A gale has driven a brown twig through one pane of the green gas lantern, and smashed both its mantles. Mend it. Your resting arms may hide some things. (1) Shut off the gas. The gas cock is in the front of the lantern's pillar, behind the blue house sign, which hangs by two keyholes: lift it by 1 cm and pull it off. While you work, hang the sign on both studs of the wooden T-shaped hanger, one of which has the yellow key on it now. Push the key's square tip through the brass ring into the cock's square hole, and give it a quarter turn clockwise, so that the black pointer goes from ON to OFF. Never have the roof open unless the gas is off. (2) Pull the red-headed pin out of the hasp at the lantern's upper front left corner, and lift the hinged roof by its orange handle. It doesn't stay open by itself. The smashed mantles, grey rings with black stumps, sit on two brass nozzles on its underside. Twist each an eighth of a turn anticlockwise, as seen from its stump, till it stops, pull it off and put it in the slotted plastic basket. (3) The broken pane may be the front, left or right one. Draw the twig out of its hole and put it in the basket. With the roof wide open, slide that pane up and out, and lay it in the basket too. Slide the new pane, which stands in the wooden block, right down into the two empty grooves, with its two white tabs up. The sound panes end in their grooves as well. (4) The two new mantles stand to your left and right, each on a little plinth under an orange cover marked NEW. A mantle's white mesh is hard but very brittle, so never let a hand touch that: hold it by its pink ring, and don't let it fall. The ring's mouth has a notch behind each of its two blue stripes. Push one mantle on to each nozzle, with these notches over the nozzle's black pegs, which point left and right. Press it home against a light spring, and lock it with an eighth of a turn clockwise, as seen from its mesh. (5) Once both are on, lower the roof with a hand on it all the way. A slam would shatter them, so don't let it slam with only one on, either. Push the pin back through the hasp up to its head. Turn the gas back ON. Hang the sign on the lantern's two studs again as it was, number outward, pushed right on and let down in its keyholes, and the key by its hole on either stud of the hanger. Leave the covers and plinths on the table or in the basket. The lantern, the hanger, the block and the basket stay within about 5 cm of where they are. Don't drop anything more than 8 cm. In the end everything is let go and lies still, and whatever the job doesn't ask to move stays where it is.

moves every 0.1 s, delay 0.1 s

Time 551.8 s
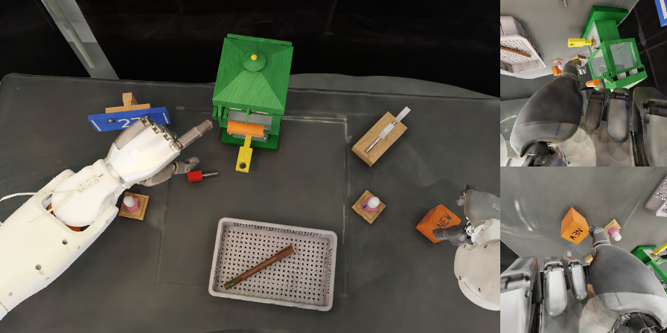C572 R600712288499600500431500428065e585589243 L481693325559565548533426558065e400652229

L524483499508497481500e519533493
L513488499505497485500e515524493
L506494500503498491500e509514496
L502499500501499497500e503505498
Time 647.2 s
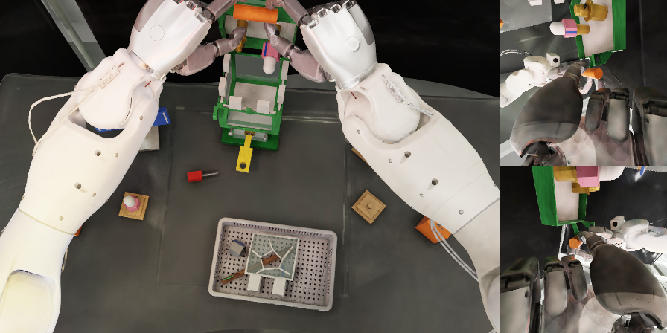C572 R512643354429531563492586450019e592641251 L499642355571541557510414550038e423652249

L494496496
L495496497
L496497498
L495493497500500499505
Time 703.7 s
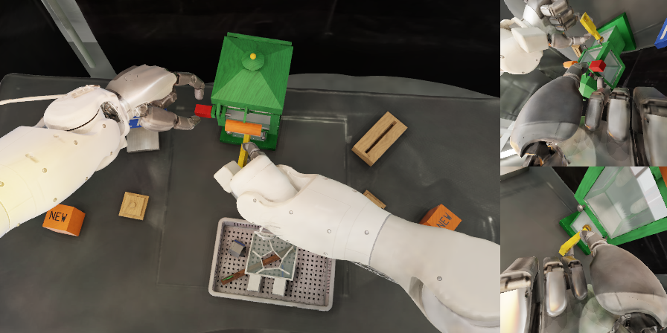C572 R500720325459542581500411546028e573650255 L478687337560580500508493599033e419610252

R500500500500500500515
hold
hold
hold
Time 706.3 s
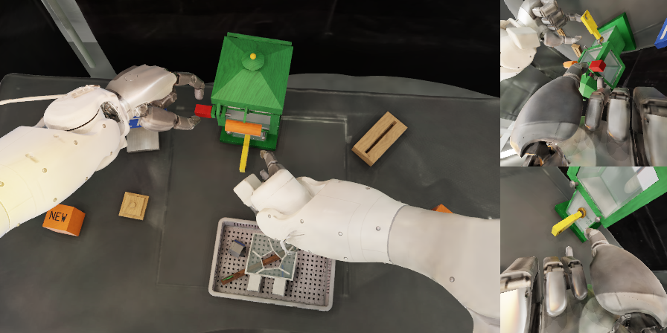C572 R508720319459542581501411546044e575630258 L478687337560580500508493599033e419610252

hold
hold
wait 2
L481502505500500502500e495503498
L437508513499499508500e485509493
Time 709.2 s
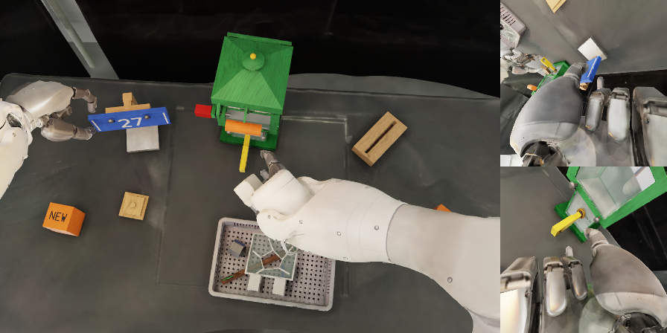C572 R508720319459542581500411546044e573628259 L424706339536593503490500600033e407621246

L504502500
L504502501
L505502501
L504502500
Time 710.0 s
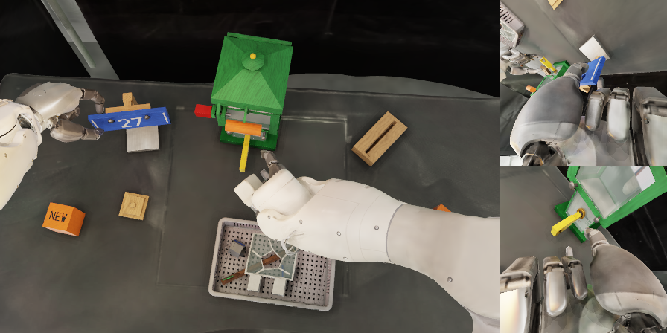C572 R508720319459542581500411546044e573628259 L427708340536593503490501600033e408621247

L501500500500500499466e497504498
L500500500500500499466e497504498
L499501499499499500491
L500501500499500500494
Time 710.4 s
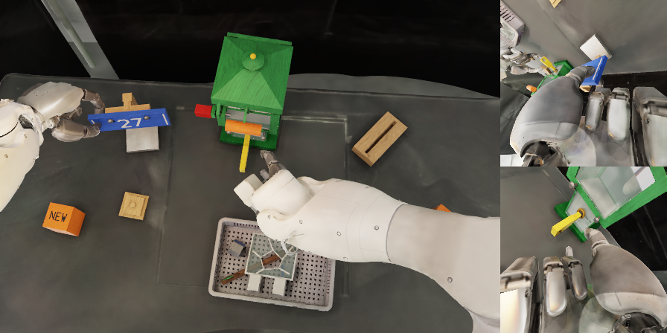C572 R508720319459542581500411546044e573628259 L428708340537593503491500600008e408622247

L499501500500500500494
L500501499500500500494
L500498499
L500495499
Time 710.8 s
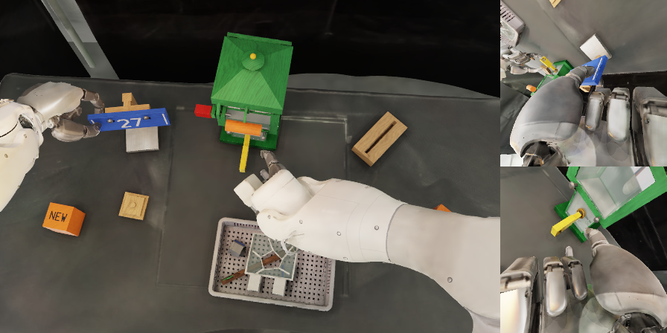C572 R508720319459542581500411546044e573628259 L428708340537593503490501600008e408622247

L499494500
L499494501
L500496500
hold
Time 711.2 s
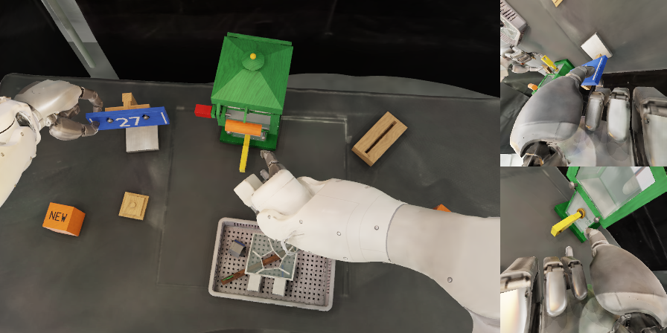C572 R508720319459542581500411546044e573628259 L428706340537593503490501600008e407621246

hold
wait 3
L500500499
L500500498
L500500497
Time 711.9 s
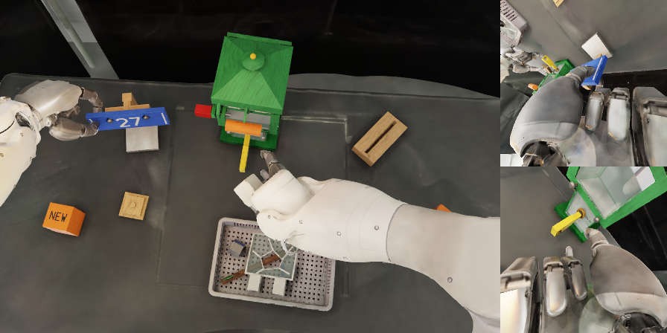C572 R508720319459542581500411546044e573628259 L428705339537593503490501600008e407620246

L500500497
L500500497
L500500497
L500500498
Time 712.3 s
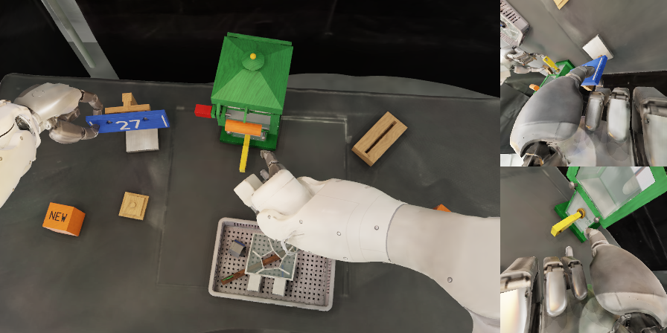C572 R508720319459542581500411546044e573628259 L428705338537593503490501600008e406620245

hold
hold
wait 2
L500500497
L500500495
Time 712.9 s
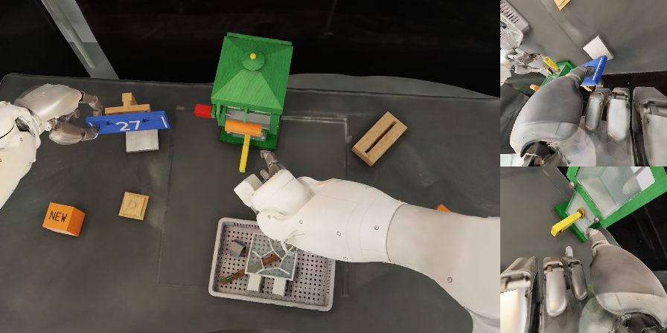C572 R508720319459542581500411546044e573628259 L428705337537593503490501600008e405619245

L500499495
L501499496
L501500496
L500500496
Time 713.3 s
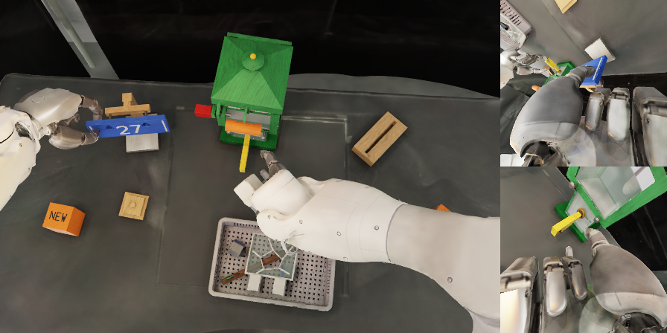C572 R508720319459542581500411546044e573628259 L428705335537593503490501600008e404618243

L500499497
L500499497
L500500498
L500496497
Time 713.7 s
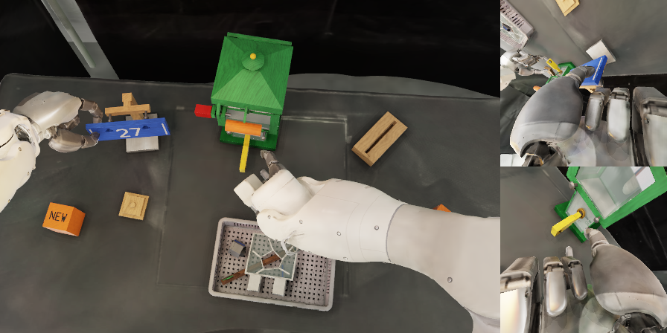C572 R508720319459542581500411546044e573628259 L428705334537593503490501600008e403617242

L501491495
L500493497
L500498499
hold
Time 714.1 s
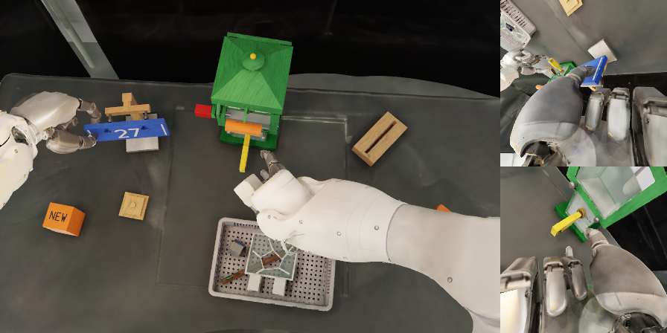C572 R508720319459542581500411546044e573628259 L429703333537593503490501600008e402615241

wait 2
L516487496498503498494e500492498
L550457485495510493494e499477494
L572434473493515490494e498467489
L557444474494513493494e499473490
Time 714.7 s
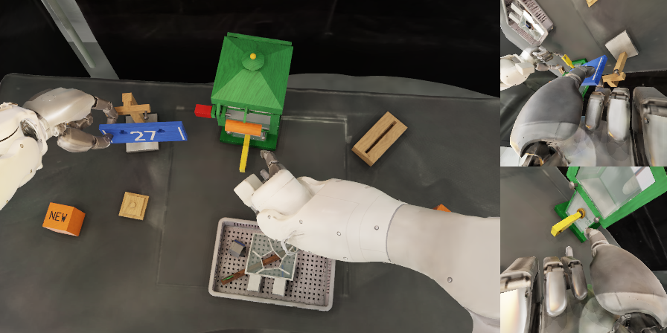C572 R508720319459542581500411546044e573628259 L443692328543590494500507600008e402610239

L524475488498506498494e500488495
L504495498
hold
hold
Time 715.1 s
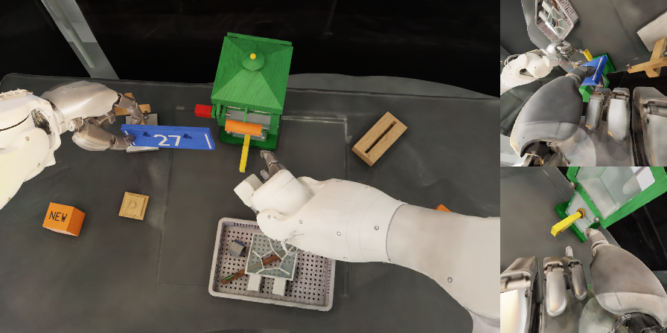C572 R508720319459542581500411546044e573628259 L453682323545588487509510599008e402604237

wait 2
L509496502e503497503
L532486507503500500494e513489509
L559476510505499500494e526478515
L575471507506498502494e538470517
L580473499505497504494e546466515
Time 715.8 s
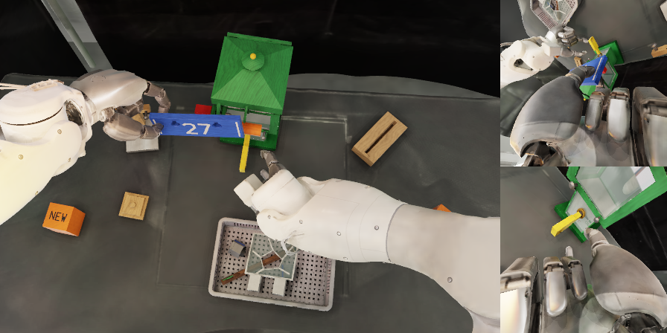C572 R508720319459542581500411546044e573628259 L466676326545589491508506599008e407600240

L574479491504496505494e549465510
L559487485503495507494e547469505
L541494485502495507494e538476501
L523498490501496504494e524486499
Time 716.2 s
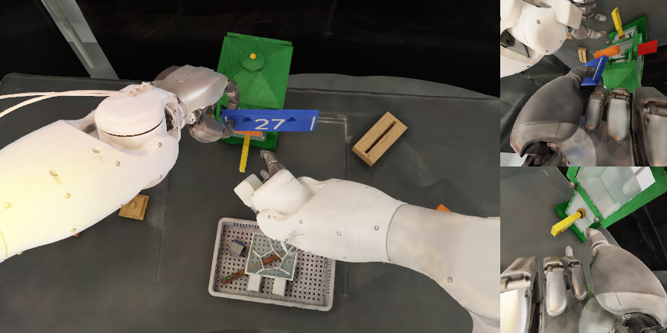C572 R508720319459542581500411546044e573628259 L497667323538592500500500600008e427585245

L509500496e510495500
L502500499
hold
hold
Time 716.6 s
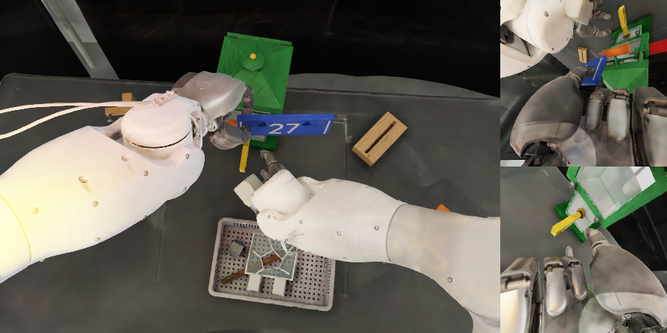C572 R508720319459542581500411546044e574628259 L501667321536593501497500600008e432582245

hold
R501499500e502500500
R503498501501498500500e504499499
R505497503503497499500e506499499
R507495505504496499500e509500498
R509493506505495499500e512499497
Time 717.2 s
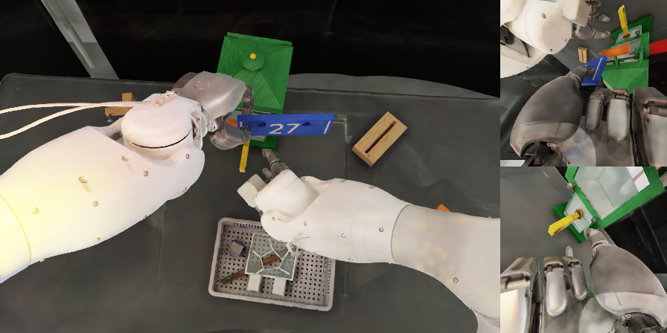C572 R509719320457540581499410544044e575628258 L501667321536593501497500600008e432582245

R512492506506494499500e515499496
R513491506507493498500e517499495
R514489506508492498500e518499494
R514487506509491497500e520499493
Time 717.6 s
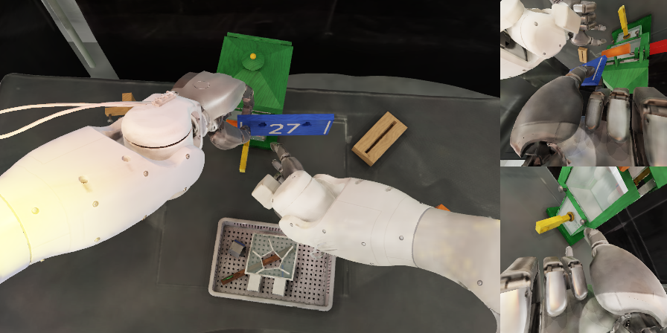C572 R514715323449533580492406533044e582627256 L501667321536593501497500600008e432582245

R515486505510491497500e521499491
R515486503510490497500e522499490
R515485502510490497500e523499489
R515484500511489496500e523499487
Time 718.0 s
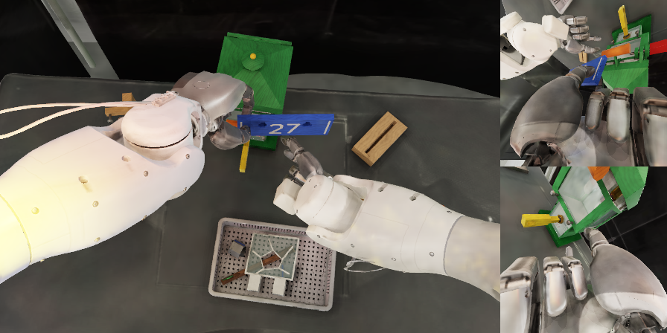C572 R520709324439523575484403517044e591627253 L501667321536593501497500600008e432582245

R514483498511489495500e524499486
R514483496511489495500e523499485
R514483495511489495500e523499484
R514483493511489495500e522500483
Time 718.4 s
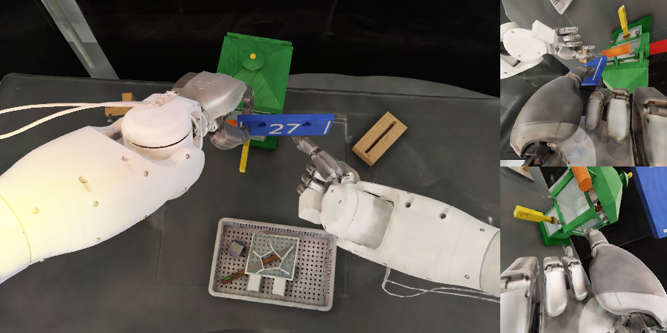C572 R526702323427516567475403496044e601626247 L501667321536593501497500600008e432582245

R512483492511489494500e521500482
R511484491511490494500e520500482
R511486490510491494500e518501482
R510486489510491494500e517501482
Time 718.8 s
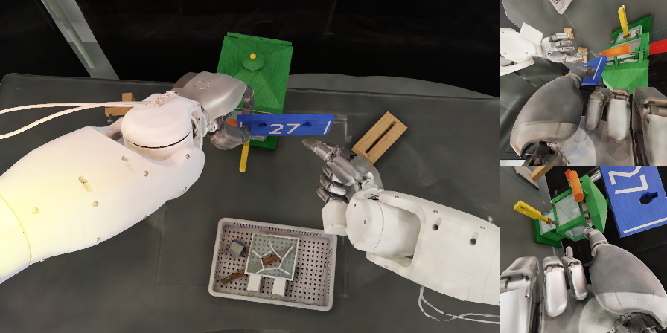C572 R531696319418512557469408476044e609626239 L501667321536593501497500600008e432582245

R510487489510491493500e516501482
R509488489509492493500e514501483
R507489490508494494500e512501484
R507490491508494495500e510501485
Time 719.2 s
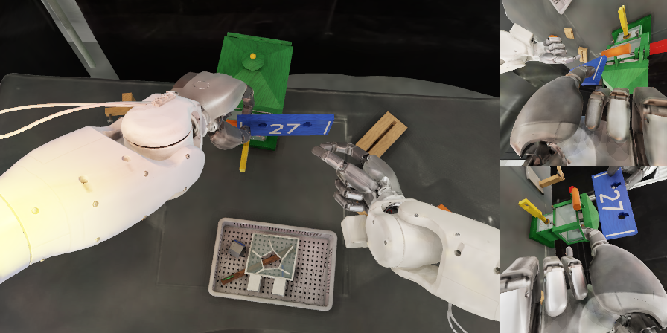C572 R535690314413513547465416458044e616627232 L501667321536593501497500600008e432582245

R506492491507495495500e509501487
R505494492505496496500e507501489
R504495494504497497500e506501491
R503496496503498497500e504501493
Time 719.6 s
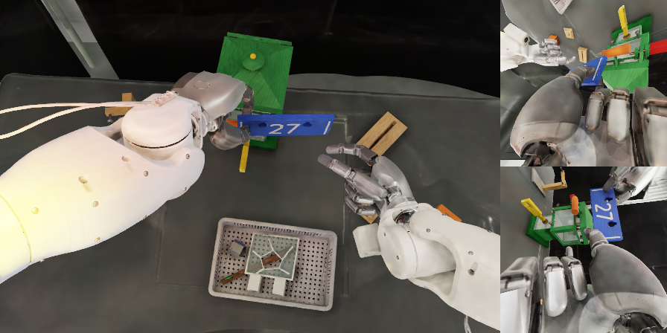C572 R537688311411515543463423449044e619627227 L501667321536593501497500600008e432582245

R502498498e502500496
Re501500499
hold
hold
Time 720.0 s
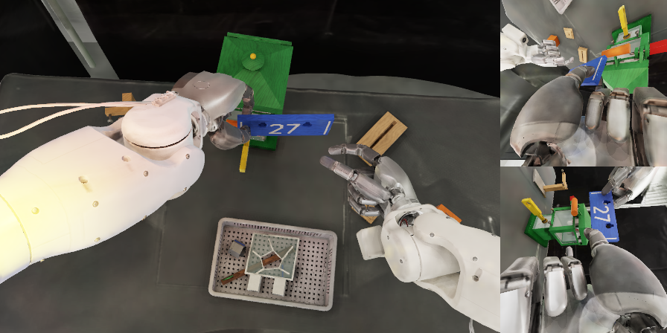C572 R538687310410516541462425446044e620627226 L501667321536593501497500600008e432582245

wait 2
R501498502503499499500e500500500
R501492507508496497500e499499502
R501485513514492495500e498497504
R502478517520489492500e497496505
R502476517523486489500e496495506
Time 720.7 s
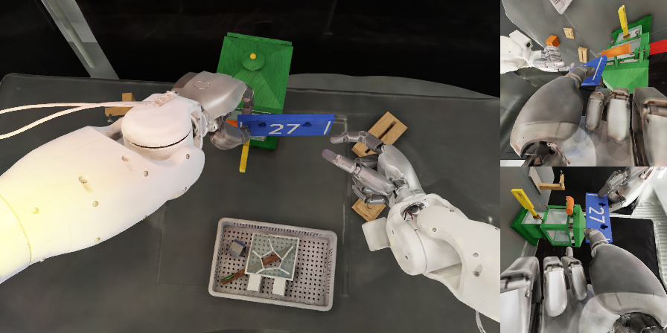C572 R539682314408515536463437431044e620626227 L501667321536593501497500600008e432582245

R501477515524483487500e495494507
R500481510524481485500e495493508
R502486506522481483500e495492507
R504492503518481482500e495492507
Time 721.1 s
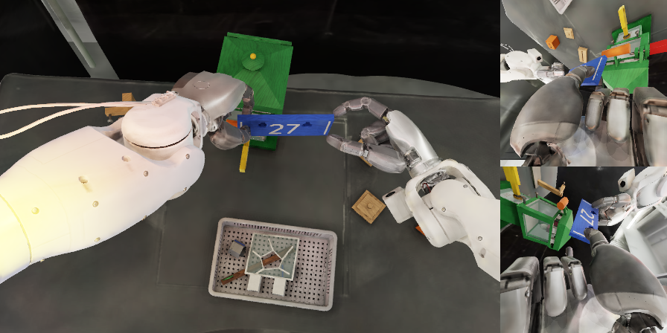C572 R540674320405525518475473407044e618624229 L501667321536593501497500600008e432582245

R506497501514483483500e495493506
R507500500511486486500e496495505
R506502499508489489500e497496504
R504502499504493493500e498497502
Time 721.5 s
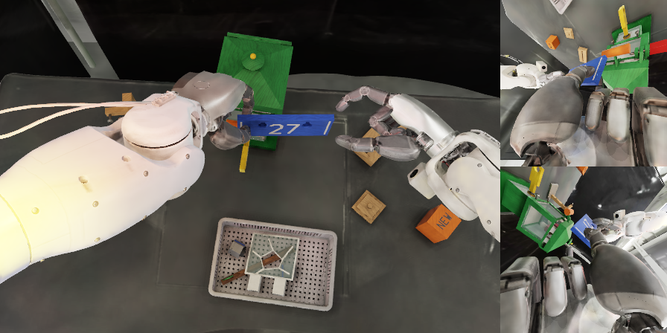C572 R543673321410544503495497400044e616621232 L501667321536593501497500600008e432582245

R501500500501497497500e499499501
R500500500
hold
hold
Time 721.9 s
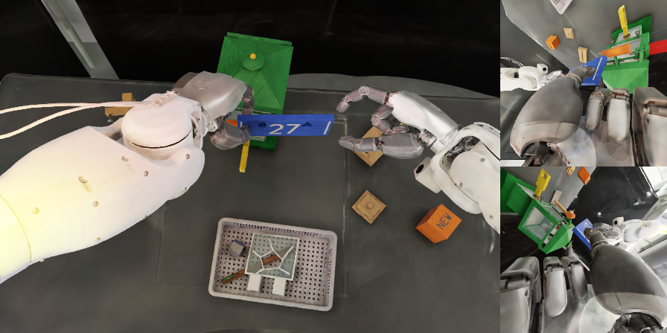C572 R544673321412548501499499400044e615621232 L501667321536593501497500600008e432582245

hold
R496501499500501500487
R492502498499501500487
R492502498499501500494
R494501499
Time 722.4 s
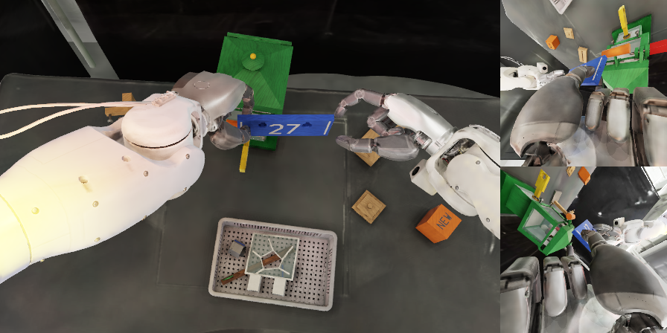C572 R542674321412548501498499400032e615621232 L501667321536593501497500600008e432582245

R495501500
R494501500e500507500
R494501500e501508500
R495502500
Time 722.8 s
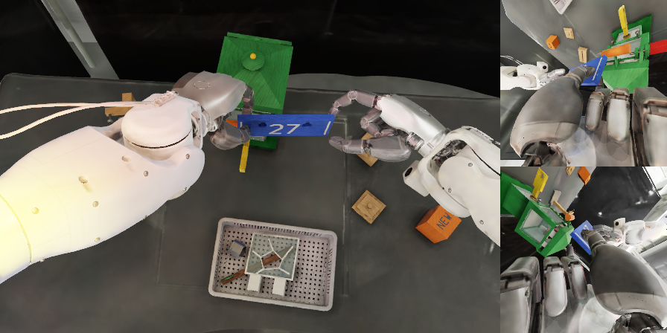C572 R539674320412548501498499400032e615622233 L501667321536593501497500600008e432582245

R495501500
R495501500
R497500501
R497500501
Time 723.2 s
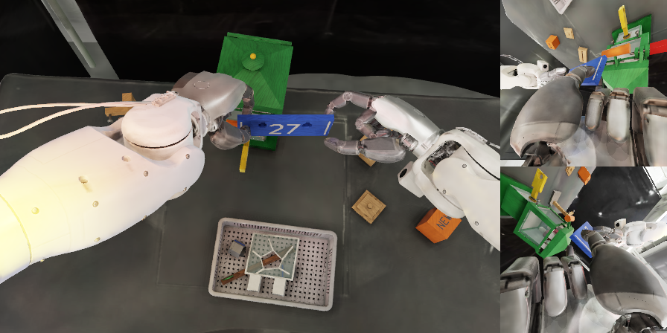C572 R538675320412548501498498400032e615623233 L501667321536593501497500600008e432582245

R496500500
R496500500
R497500500
R497501500e501506500
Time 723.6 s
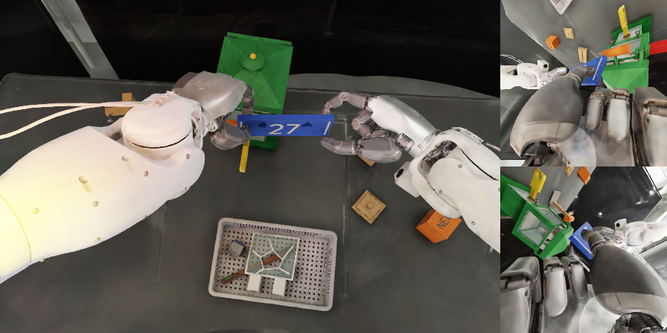C572 R536675320412548501498498400032e614623234 L501667321536593501497500600008e432582245

R496501501e501507500
R497502500
R497501500
R496500500
